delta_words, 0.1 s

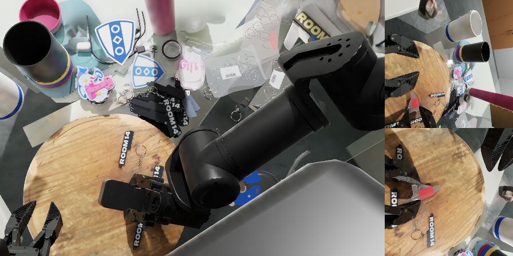R -139 938 20, -49 87 10, 20 0 98, 38. L -299 848 -2, 4 67 74, 100 0 -6, 32. Camera 972, 0 98 18, 100 0 0

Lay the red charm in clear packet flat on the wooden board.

R left 1 down 2 tipaway 0 close 7 L right 0 tipaway 0 open 2
